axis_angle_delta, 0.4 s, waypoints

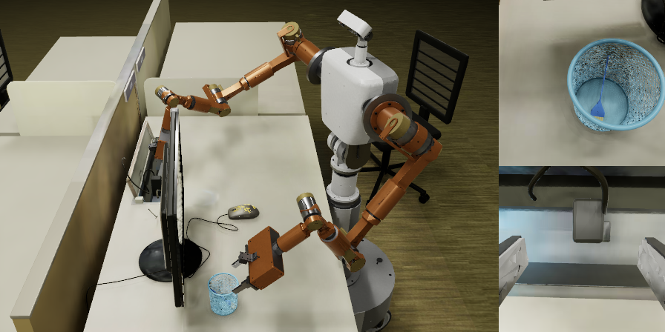R 656 -272 77, 26 -9 -96, -32 -95 0, 55. L 593 503 165, 68 -24 -69, -31 -95 4, 84. Camera 914 1469 1237, -29 -77 -56, -94 35 0

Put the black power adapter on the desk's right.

right position: 1.7 -0.7 -7.5; rotation: 0.68 -0.29 -0.68 0.8; gripper: 5.6
left position: 0.1 0.2 0.1; rotation: -0.11 0.98 -0.18 0.7; gripper: 8.3
